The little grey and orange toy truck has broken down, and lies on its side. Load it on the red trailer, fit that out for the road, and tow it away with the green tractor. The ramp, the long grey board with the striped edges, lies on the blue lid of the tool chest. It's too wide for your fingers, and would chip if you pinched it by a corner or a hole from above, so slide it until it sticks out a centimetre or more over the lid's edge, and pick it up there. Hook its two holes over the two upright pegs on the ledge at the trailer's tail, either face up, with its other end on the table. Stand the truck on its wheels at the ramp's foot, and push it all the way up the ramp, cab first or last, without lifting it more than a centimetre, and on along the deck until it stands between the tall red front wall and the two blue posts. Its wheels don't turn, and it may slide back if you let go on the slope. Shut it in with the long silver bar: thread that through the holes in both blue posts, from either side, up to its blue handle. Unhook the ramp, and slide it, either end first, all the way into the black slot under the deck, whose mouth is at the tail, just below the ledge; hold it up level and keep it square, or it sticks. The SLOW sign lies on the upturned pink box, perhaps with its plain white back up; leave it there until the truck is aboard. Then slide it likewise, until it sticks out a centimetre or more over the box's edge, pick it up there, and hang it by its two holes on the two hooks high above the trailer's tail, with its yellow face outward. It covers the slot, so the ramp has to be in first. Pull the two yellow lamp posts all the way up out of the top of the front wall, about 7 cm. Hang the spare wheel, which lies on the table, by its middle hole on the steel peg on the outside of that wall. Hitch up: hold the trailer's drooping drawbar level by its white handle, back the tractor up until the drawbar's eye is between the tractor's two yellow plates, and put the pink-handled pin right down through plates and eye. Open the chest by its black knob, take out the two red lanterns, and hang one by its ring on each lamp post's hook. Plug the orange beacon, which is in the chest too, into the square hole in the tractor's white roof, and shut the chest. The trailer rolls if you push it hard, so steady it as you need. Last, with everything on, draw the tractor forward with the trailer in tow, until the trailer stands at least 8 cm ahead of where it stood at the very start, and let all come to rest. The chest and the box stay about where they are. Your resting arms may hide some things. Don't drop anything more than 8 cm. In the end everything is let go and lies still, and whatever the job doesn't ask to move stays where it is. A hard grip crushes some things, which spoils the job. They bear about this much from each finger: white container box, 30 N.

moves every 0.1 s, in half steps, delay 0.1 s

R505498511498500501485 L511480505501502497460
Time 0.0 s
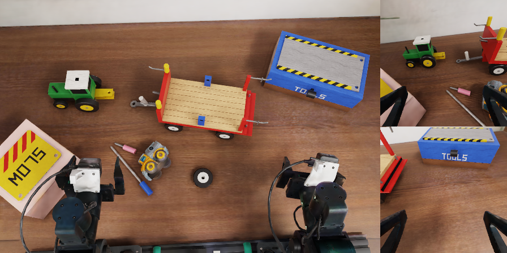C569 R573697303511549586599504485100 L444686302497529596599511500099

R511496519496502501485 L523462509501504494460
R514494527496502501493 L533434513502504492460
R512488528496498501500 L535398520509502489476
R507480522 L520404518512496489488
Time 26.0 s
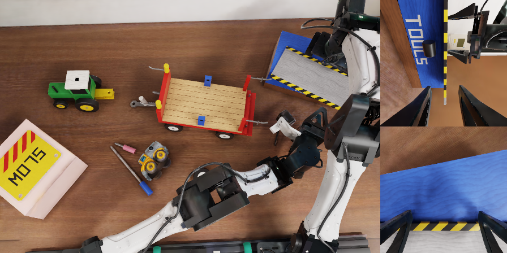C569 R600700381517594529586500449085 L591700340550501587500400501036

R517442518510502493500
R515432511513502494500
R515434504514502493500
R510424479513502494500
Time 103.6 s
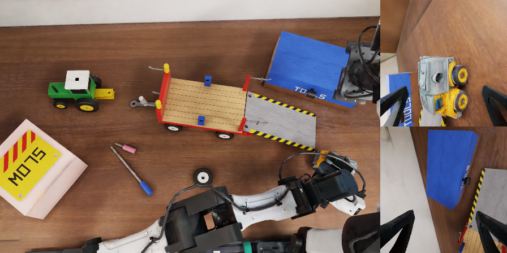C569 R589660347512582555486557419080 L599712298567560544471576442097

R505522472489504505500 L478480486493498493500
R507524468487506506500 L477478487493496493500
R508528463487508506500 L472476490493496493500
R507532461486508507500 L470476491492494491500
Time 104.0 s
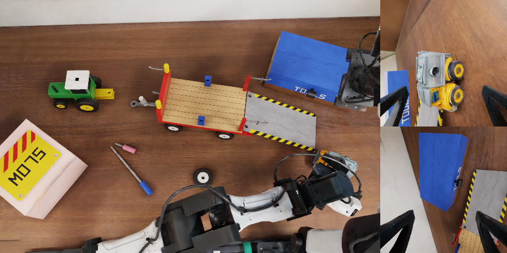C569 R590663342512586550483552416080 L596712297567559544473575440097

R508532458484508508500 L469476494492494491500
R508534458484510508500 L468478495492494491500
R508534458485510510500 L466480499493492493500
R507534457485510510500 L465482502493492493500
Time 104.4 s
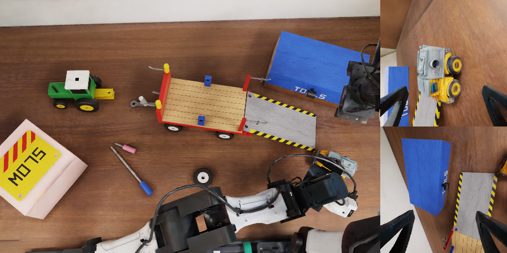C569 R592668336511590542478544413080 L593711297568558544476575438097

R506534455485508510500 L463482506493490493500
R507542447481510511500 L457480508492488491500
R508550437477512513500 L450480508490486490500
R509556431476514514500 L443480512490484490500
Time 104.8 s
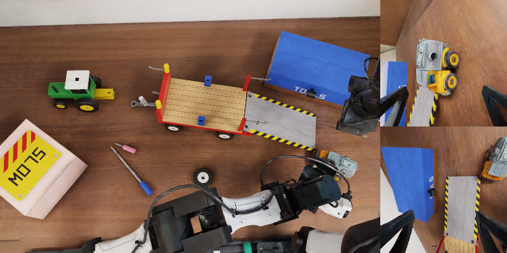C569 R594676326510595531471532410080 L589711295569557545481574436097

R506542448482510512500 L452482516492486491500
R506540448482510512500 L449482518492484491495
R507544442479512512500 L443484519490482490495
R507552432473514514500 L436486520489482488493
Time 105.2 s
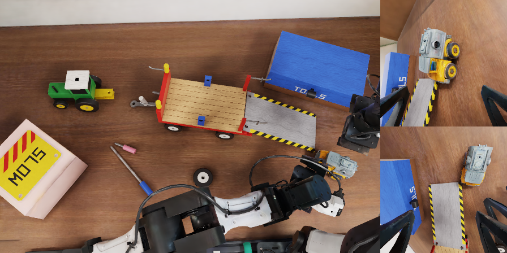C569 R596682318507598521464522409080 L584710296568556547486573433094

R506542448479510512500 L446484517490484490493
R507542447479510512500 L440486519490482490493
R507548439476510511500 L434486516489480488493
R506552435475510512500 L428486518489478488493
